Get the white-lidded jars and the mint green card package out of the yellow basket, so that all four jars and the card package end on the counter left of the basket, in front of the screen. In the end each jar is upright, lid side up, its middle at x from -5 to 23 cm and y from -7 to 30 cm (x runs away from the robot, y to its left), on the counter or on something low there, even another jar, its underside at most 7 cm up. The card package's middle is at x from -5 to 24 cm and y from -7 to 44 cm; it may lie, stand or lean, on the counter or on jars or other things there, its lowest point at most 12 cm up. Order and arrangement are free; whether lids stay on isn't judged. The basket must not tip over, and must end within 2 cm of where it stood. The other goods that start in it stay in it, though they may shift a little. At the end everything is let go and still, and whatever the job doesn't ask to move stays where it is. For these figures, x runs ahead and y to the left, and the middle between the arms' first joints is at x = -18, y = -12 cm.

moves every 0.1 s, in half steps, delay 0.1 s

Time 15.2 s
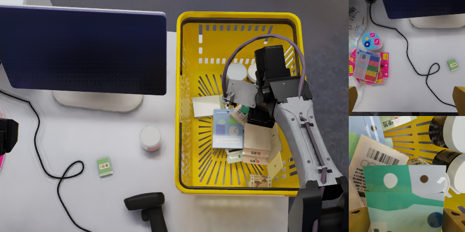C571 R553748345503595531520469593062 L410697313506588547599500488094

R500492500
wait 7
R500504500
R500504500
hold
R497478495
R493452493498502502490
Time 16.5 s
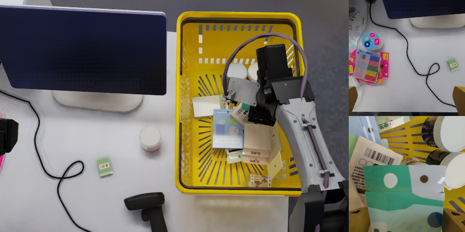C571 R553747345503595532520468593062 L410697313506588547599500488094

R473416474496504512490
R453392459499508522490
R431382440498508530490
R412370434499508536490
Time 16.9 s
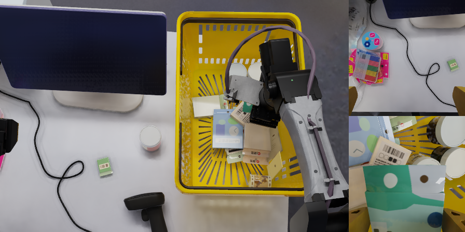C571 R550734338499596526524475594062 L410697313506588547599500488094

R399374430499510538490
R393384427499512538490
R385400426497512536490
R381410423495512534490
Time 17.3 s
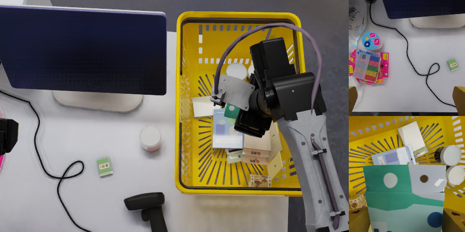C571 R535715327483595526531480593062 L410697313506588547599500488094

R373424424494514531490
R369436424492514529490
R365454425493516525490
R363466425493518521490
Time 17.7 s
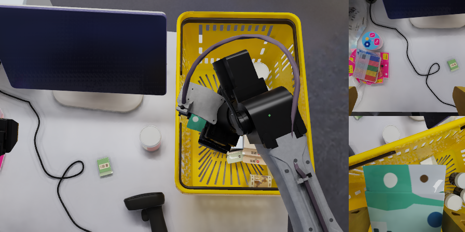C571 R513704315471592526536486592062 L410697313506588547599500488094

R362486431492520515490
R365500439492522511490
R373536453491524505490
R378578465486526498490
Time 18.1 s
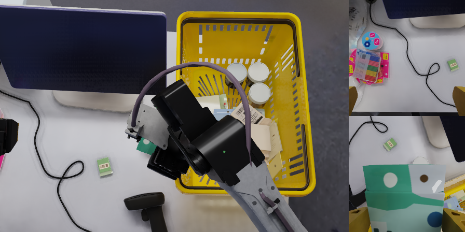C571 R489700302462589526541491591062 L410697313506588547599500488094

R393622471480526487490
R407654473476524481490
R423668475477522479490
R431670474479520477490
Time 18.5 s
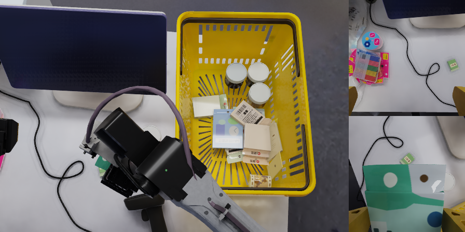C571 R471716297465591522548497588062 L410697313506588547599500488094

R441672474481520477490
R443674472483518477490
R449678471483516476490
R451680471483516476490
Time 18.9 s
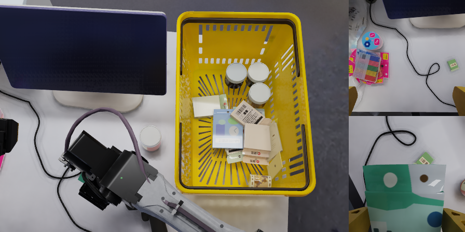C571 R459738293472595517553501585062 L410697313506588547599500488094

R461672475485514476490
R469660478489512478490
R480634485494510483490
R489612492498506488490
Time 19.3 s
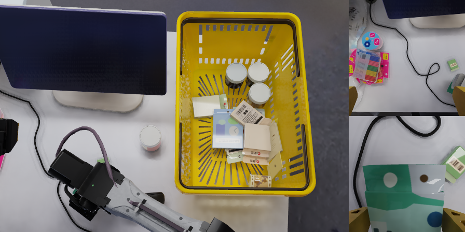C571 R453761290480597511558502582062 L410697313506588547599500488094

R501592492497504490490
R512588489498502488490
R518576486496502485490
R518564486496502485490
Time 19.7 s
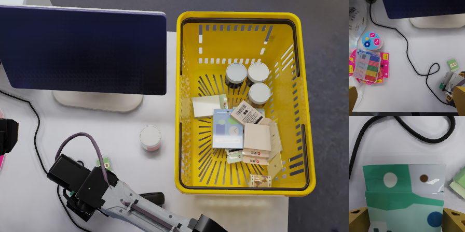C571 R451767291479597512559503581062 L410697313506588547599500488094

R516554488498500486490
R516550488498500486490
R516550488498500486490
R516550488498500488490
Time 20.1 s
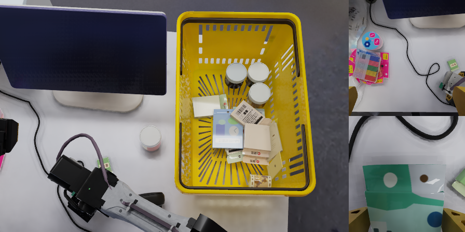C571 R451768291480597512559502581062 L410697313506588547599500488094

R514544488498500488490
R507528493499500492490
R503510496
R503510496
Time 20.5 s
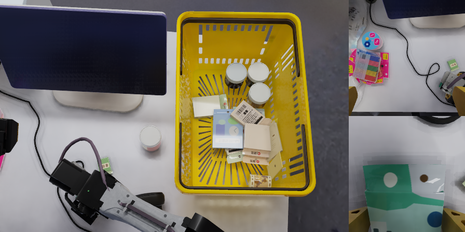C571 R452772290484598512559500580062 L410697313506588547599500488094

R502510498
R503510496
R503510496
R502510498
R502510498
R502510498
R502510498
R502510498
R502510498498500498514
R502510498498500498514
R502508498498500498512
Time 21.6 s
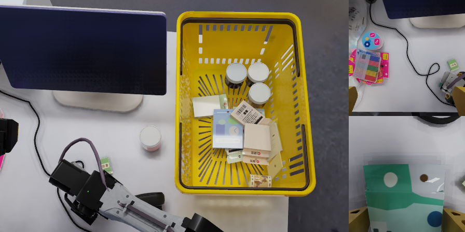C571 R452773290485598512559499581074 L410697313506588547599500488094

hold
hold
hold
R500474500
R500448500
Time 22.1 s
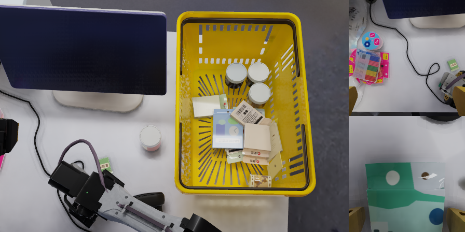C571 R453773289486598512559499581074 L410697313506588547599500488094

R505400507501506506500
R502356516508510515500
R511320524515522522500
R522286531522532529500
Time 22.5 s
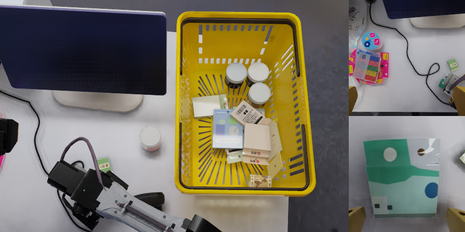C571 R458767287494600507562498579074 L410697313506588547599500488094

R535262543530542534500
R546256549534546535500
R560270549534550533500
R568288546532552529500
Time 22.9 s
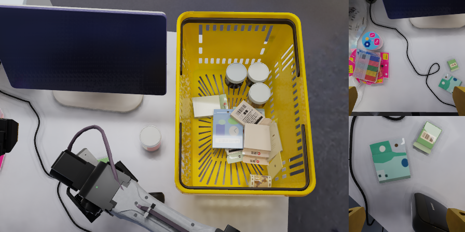C571 R464740291488597519576497565074 L410697313506588547599500488094

R583302546533554527500
R594310549535556527500
R616324556535558525500
R629334560537560525500
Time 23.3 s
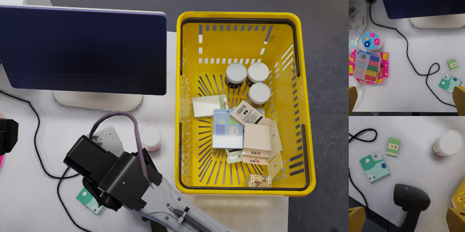C571 R477720297490594532590495543074 L410697313506588547599500488094

R645360564535560523500
R655386561534560519500
R663422561530558514488
R661448560529556512488
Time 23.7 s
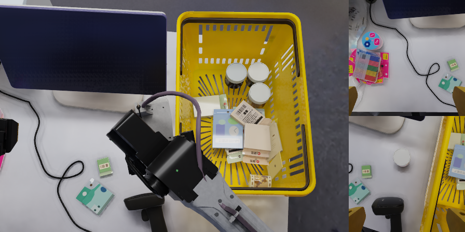C571 R499707309496589546599498512069 L410697313506588547599500488094

R657474560527554508494
R653488559527554506500
R641510560528556502500
R633524558528558500500
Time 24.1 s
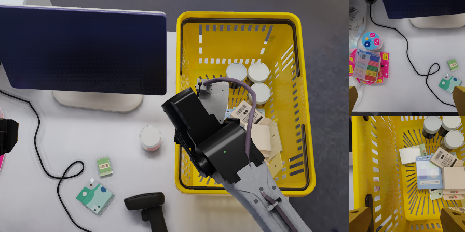C571 R521713322509584553598500483063 L410697313506588547599500488094

R619542559527558498500
R609552559525558495500
R596564564523560491500
R586586566520560489500
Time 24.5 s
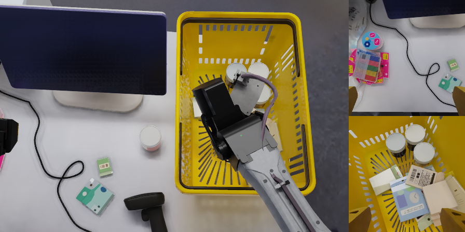C571 R536725334527579556589502455063 L410697313506588547599500488094

R576596565516558488500
R571590560518556488500
R557568554519546491500
R545546555521538493500
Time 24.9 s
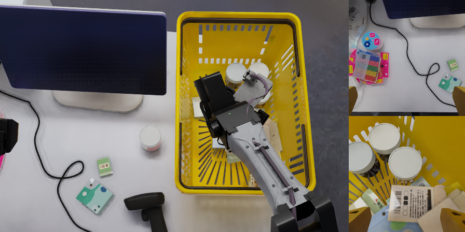C571 R545750343546576545575494434063 L410697313506588547599500488094

R528514550523526495500
R518498547524516499500
R514476534522510499500
R513462524518508498500
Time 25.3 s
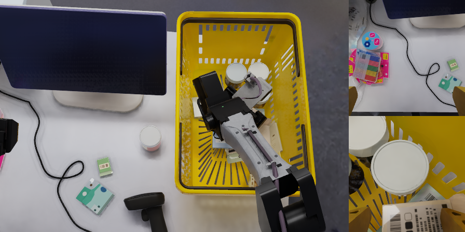C571 R547759348551574544569496427063 L410697313506588547599500488094

R514458518514506498500
R512456518514506500500
R512456518514504500500
R512458518514504500500
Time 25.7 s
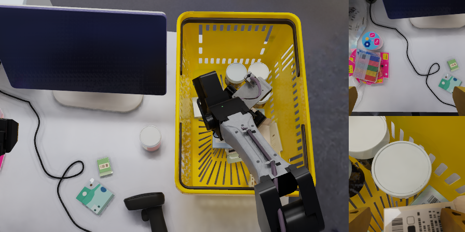C571 R548759348552573544568497427063 L410697313506588547599500488094

R510460514512504500500
R507464511510502499500
R501468508510502501500
R499474504508500501500
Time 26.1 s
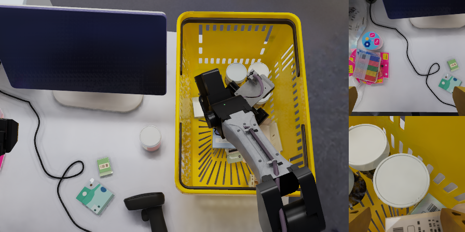C571 R549757349553571545567498426063 L410697313506588547599500488094

R497476504506500503500
R500480500
R500492500
R500500498
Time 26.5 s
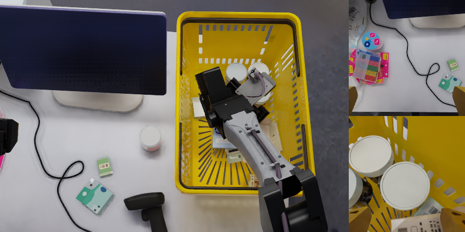C571 R549754350553570548567501425063 L410697313506588547599500488094

R500506498
R498506498
R500506498
R500506498
R500506498
R498504498
R498504498
R498504498
R498504500
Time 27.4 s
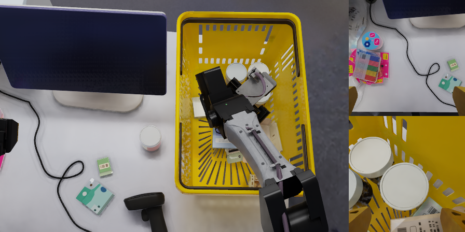C571 R549754350552571548567501425063 L410697313506588547599500488094

R498504500
R505510509495504503500
R512518516493510507500
R519526525497510508500
R519548521495508505500
R516558512492504501500
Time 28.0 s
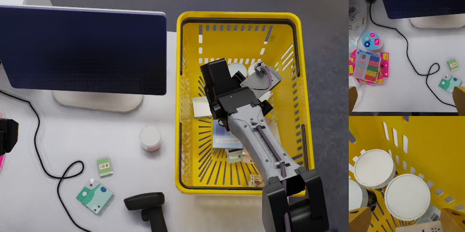C571 R552752353552573545563503422063 L410697313506588547599500488094

R508552513494500501500
R504540513
R507536511
R509540511494498497500
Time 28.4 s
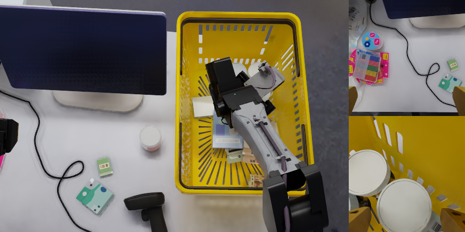C571 R553755354551573544562504422063 L410697313506588547599500488094

R511544512492498497500
R509544509492498497500
R505538507492498497500
R501532506494498497500
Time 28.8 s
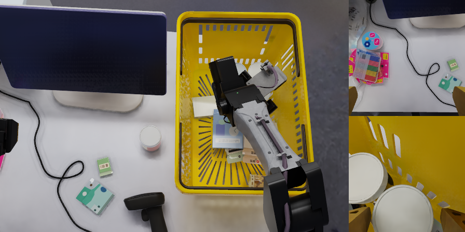C571 R555757355552574544562503421063 L410697313506588547599500488094

R499530504494498497500
R500532502494498497500
R500532502494496497500
R500528502494498497500
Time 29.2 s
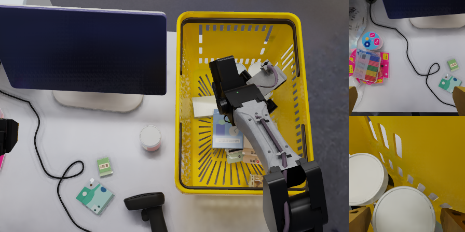C571 R555758356552574543562503421063 L410697313506588547599500488094

R500518498
R500508498
hold
hold
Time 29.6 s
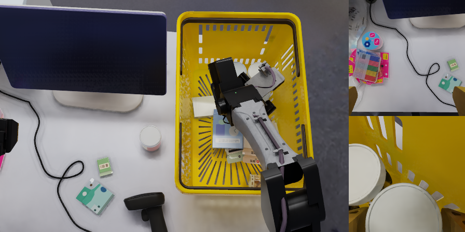C571 R555761356552574542562501422063 L410697313506588547599500488094

hold
R500498500500500500460
R500498500500500500460
R500498500500500500460
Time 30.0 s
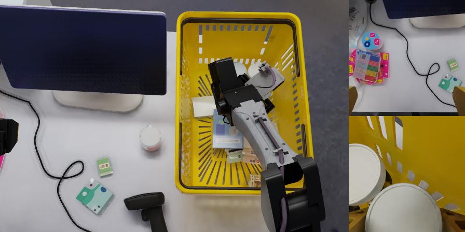C571 R555761356552574542562501422054 L410697313506588547599500488094

R500498500500500500460
R500498500500500500460
R500474500
R500450500
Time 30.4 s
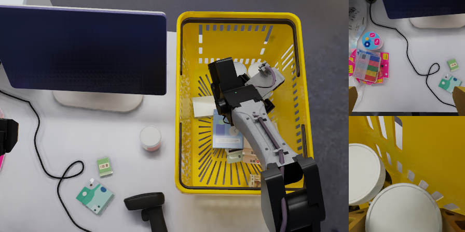C571 R555761355552575541563499422054 L410697313506588547599500488094

R497426504
R495410507508500501490
R491414505512500502490
R488420502514500502490
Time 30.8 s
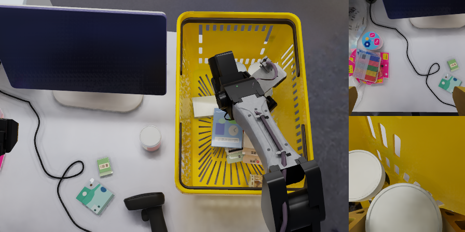C571 R555754355553576538563496422054 L410697313506588547599500488094

R490432501512502502490
R491434505516502502490
R491438509518502502490
R491446505516502502490
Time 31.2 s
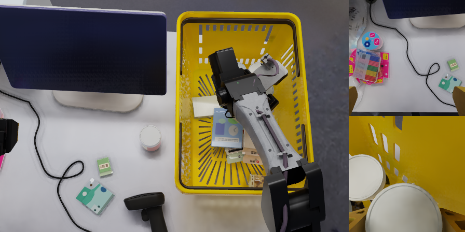C571 R555752354553576537563494422054 L410697313506588547599500488094

R491446505516502502490
R491446505516502502490
R493448505516500502490
R495456505514500502490
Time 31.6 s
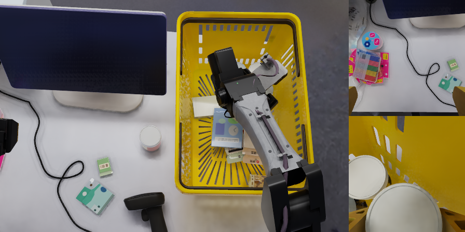C571 R554749354552576540563498422054 L410697313506588547599500488094

R500476502508502501490
hold
R502516498
R500516498
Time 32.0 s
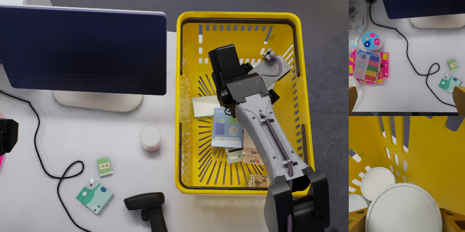C571 R554744355552574543562503422054 L410697313506588547599500488094

R500516498
R500516498
R500516498
R500514498
R500514498
R500514498
R500514498
R497488494496498497490
R491462491496496497490
R468416482502484500490
R449380475508474501490
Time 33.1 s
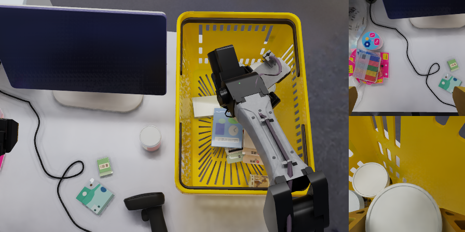C571 R554743352553575540563497422054 L410697313506588547599500488094

R431352456508462501490
R424322449513454506490
R420314447515450506490
R419324443513448506490
